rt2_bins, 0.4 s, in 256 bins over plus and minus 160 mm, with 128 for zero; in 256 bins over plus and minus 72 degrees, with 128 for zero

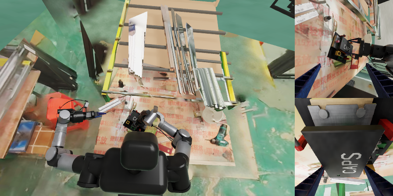R 408 44 65, 19 37 -91, -88 47 0, 90. L 378 314 220, 35 -78 -52, -4 -56 83, 103. Camera 10 -49 1379, 42 1 -91, 5 -100 1

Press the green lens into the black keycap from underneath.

0 128 129 135 128 127 128 3 128 128 128 128 128 128 1
